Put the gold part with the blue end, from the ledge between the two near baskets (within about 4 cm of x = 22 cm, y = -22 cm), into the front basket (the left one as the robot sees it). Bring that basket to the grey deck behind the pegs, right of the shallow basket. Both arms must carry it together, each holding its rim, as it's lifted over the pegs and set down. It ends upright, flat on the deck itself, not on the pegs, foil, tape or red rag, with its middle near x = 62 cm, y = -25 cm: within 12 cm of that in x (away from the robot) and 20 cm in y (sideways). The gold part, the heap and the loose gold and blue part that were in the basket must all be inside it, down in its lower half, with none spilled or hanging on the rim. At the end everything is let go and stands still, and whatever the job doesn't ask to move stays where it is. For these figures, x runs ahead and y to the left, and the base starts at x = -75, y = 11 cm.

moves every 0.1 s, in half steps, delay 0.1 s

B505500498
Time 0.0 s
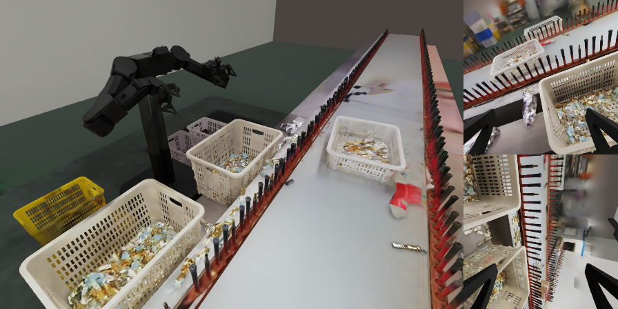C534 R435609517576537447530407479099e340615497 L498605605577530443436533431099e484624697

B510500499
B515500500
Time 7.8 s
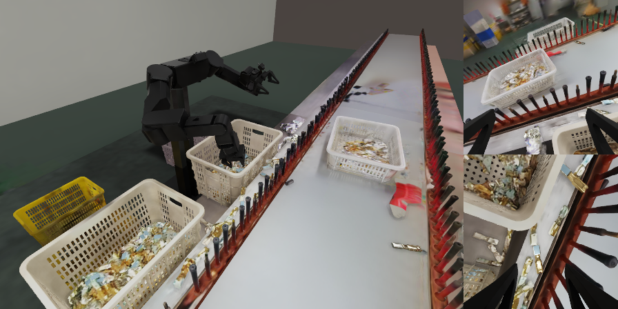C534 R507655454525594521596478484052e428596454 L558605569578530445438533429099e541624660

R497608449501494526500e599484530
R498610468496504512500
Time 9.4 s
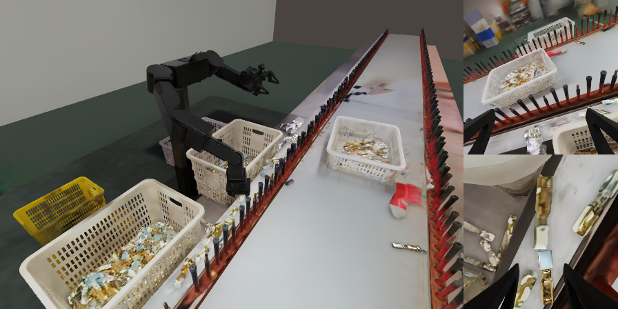C534 R510689444512597523599490489049e451600462 L558605569578530445438533429099e541624660

R499514488
R502514492
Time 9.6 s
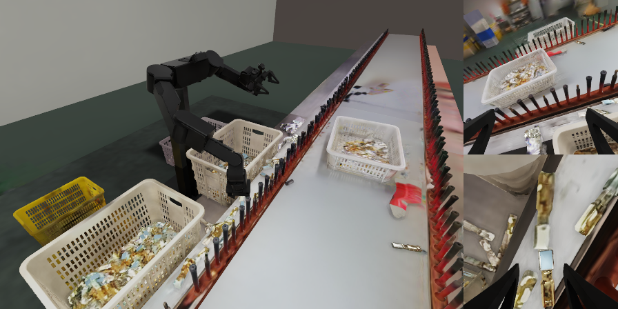C534 R510690443511597523599491489049e452601463 L558605569578530445438533429099e541624660

R500514493
R499514491
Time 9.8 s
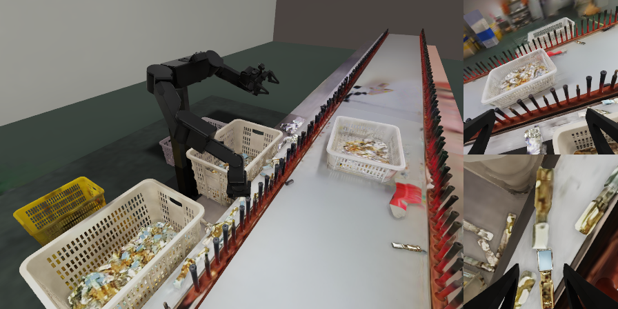C534 R510692443511597523599491489049e454602464 L558605569578530445438533429099e541624660

R501514490497502502500
R500514493
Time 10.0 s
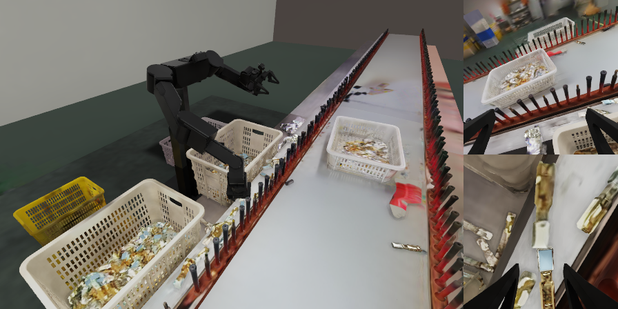C534 R510693442511597523599491489049e455603465 L558605569578530445438533429099e541624660

R500516500
R497514499
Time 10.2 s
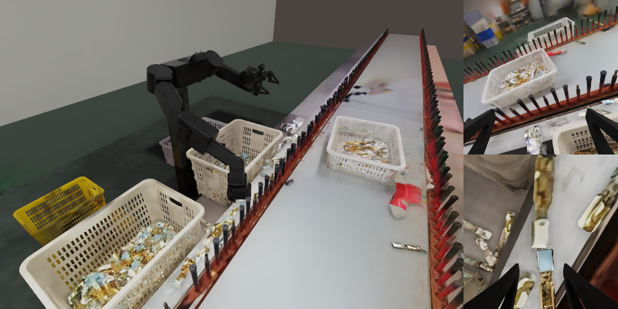C534 R510694442511597522599491488049e456604465 L558605569578530445438533429099e541624660

R497514499
R501514497
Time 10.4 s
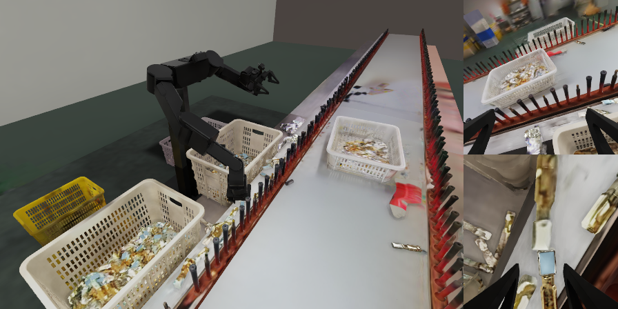C534 R510696442511597522599492488049e456605466 L558605569578530445438533429099e541624660

R502512499
R500512500
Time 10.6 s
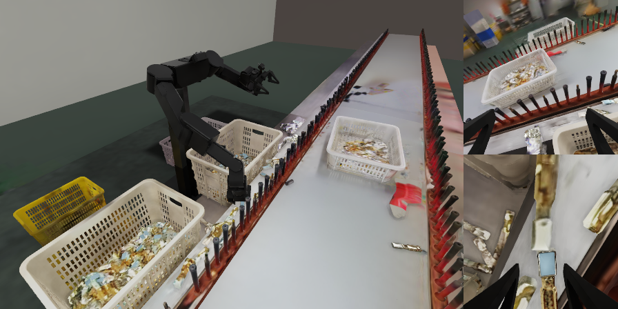C534 R510697441511597522599492488049e457605466 L558605569578530445438533429099e541624660

R500510500
R499512498
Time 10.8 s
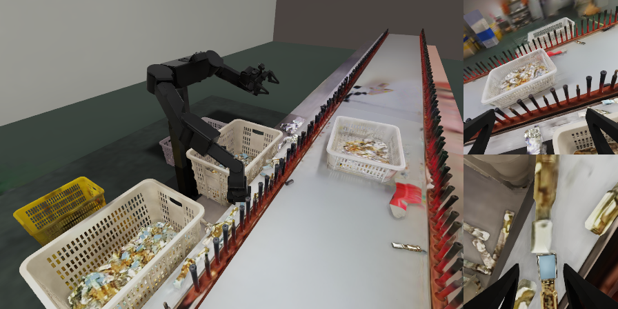C534 R510698441511597522599492488049e458606467 L558605569578530445438533429099e541624660

R498512501
R498514501
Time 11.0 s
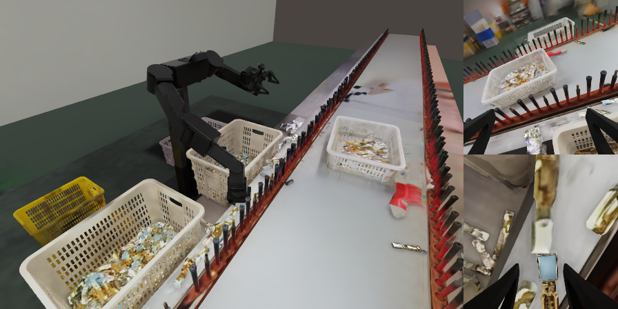C534 R510699441511597522599492488049e458607467 L558605569578530445438533429099e541624660

R500500500
R500500500500500500500
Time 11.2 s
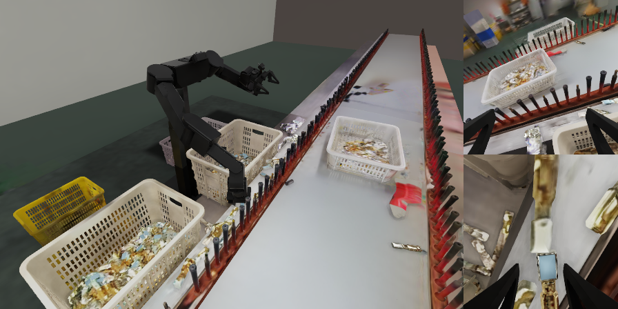C534 R510699441511597523599491488049e458607468 L558605569578530445438533429099e541624660

R500498500
hold
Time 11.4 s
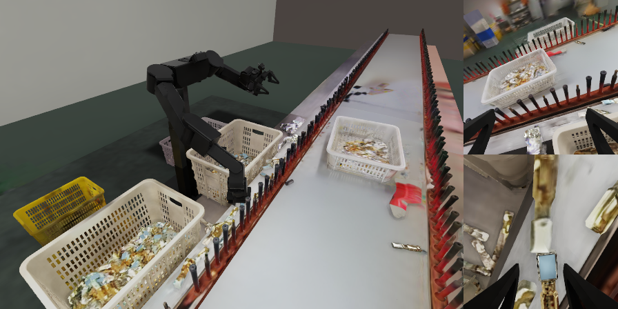C534 R510699441511597523599491488049e458607468 L558605569578530445438533429099e541624660

R500498500500500500460
R500498500500500500460
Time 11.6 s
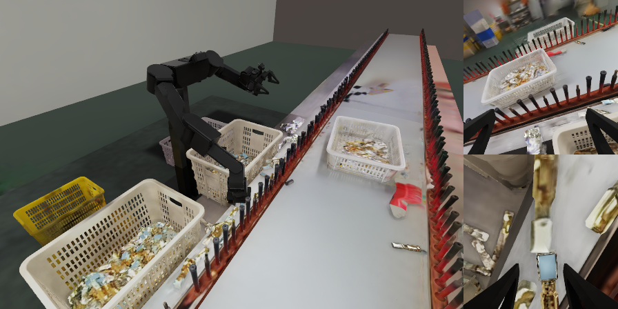C534 R510699441511597523599491488042e458607468 L558605569578530445438533429099e541624660

R499498498500500500466
R499498498500500500482
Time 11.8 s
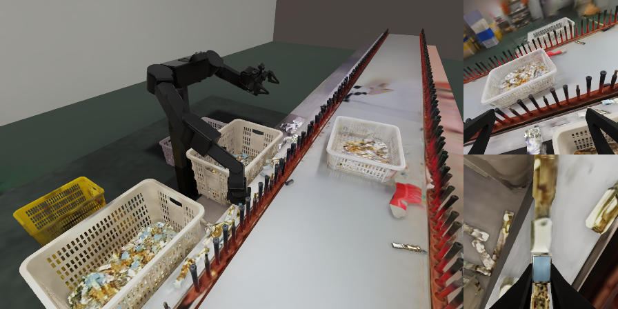C534 R510699441511597523599491487019e458607468 L558605569578530445438533429099e541624660

R500498500500500500482
R500498500500500500482
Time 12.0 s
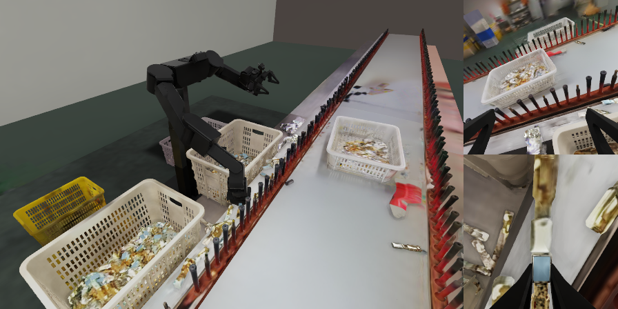C534 R510699441511597522599491488019e458607468 L558605569578530445438533429099e541624660

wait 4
R503496501
R503494501
R499474503
R496458505
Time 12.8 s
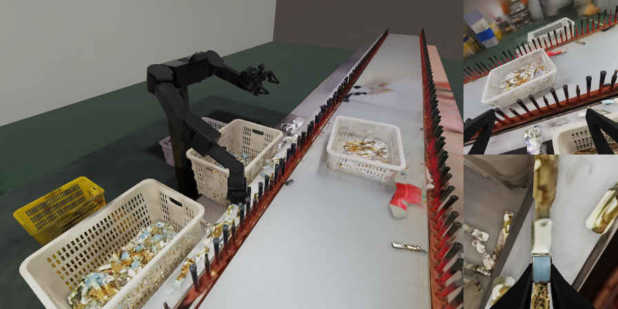C534 R510699442510597522599492488019e458606467 L558605569578530445438533429099e541624660

R496418505
R499386506500500493490
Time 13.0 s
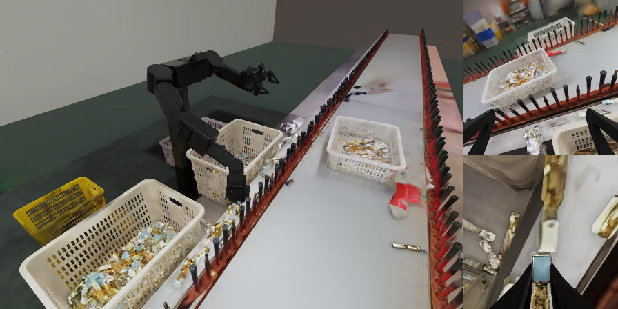C534 R508696443508597522599495488019e454604465 L558605569578530445438533429099e541624660

R508366516499498491490
R510366529501500494490
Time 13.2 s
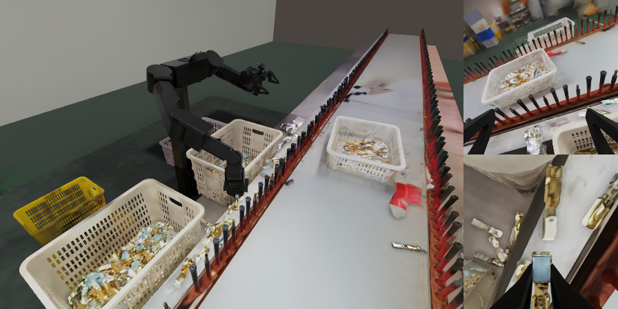C534 R506685443508597521599495486019e448597460 L558605569578530445438533429099e541624660

R522396565499508496490
R528424589496516498490
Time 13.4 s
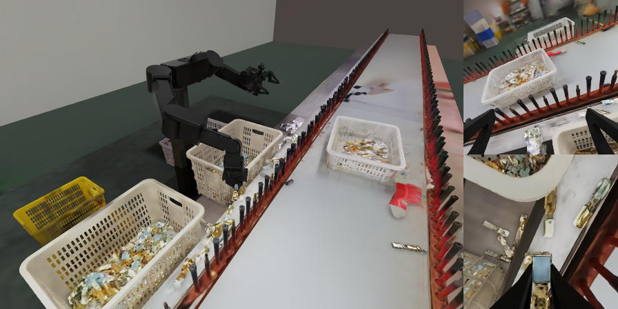C534 R506670447508598517598496481019e442594457 L558605569578530445438533429099e541624660

R535456621501522497490
R531488633503530498490e494496499
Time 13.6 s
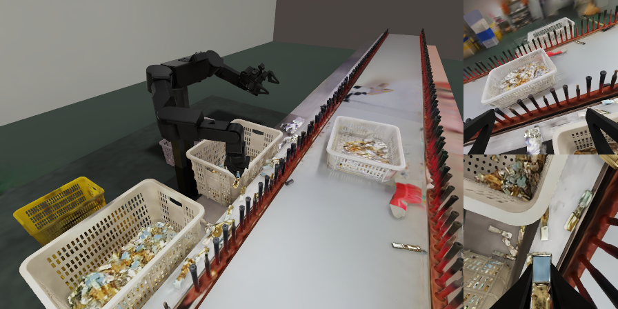C534 R509665456510598517597494476019e439596457 L558605569578530445438533429099e541624660

R521492625492540510490e514452500
R505484631487540521490e521450503
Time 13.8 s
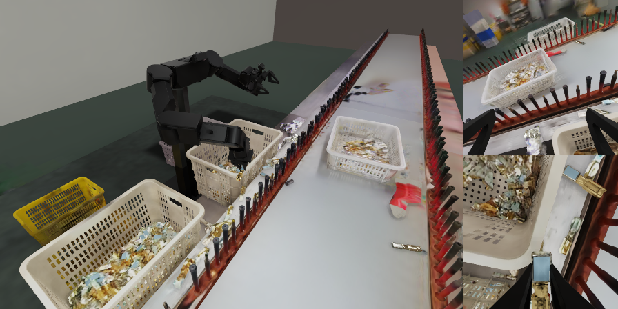C534 R514666469514597519593493464019e439598457 L558605569578530445438533429099e541624660

R500500627487528516490
R508524639494520509490
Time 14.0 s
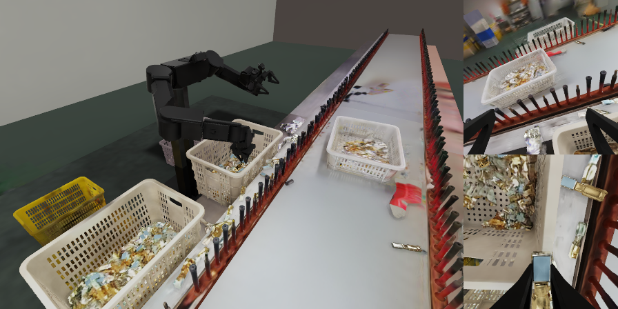C534 R515664479510599510585497448019e441594457 L558605569578530445438533429099e541624660

R516536643498522508490
R514546651501520509490
